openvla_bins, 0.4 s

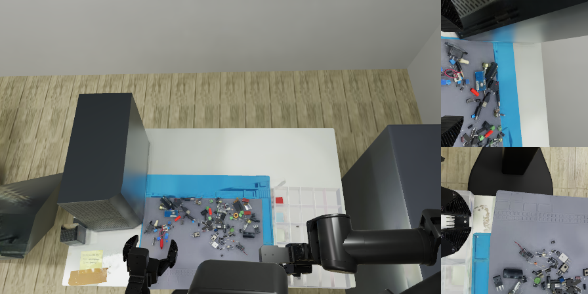R 185 363 1110, -23 41 88, -2 -91 42, 15. L -206 287 1144, 10 -50 86, 99 12 -4, 105. Camera 1263, -1 -42 -91

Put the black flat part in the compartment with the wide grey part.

163 139 126 129 137 135 18 128 128 128 128 128 128 255
